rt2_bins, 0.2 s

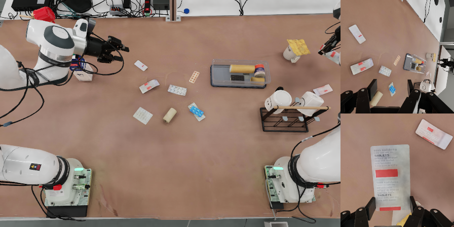R 626 -793 128, 4 7 -100, -77 64 2, 67. L 485 236 289, 20 -74 -64, 18 -61 77, 62. Camera -85 18 1038, 36 1 -93, 0 -100 -2

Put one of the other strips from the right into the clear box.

0 123 155 142 134 125 137 180 128 128 128 128 128 128 76
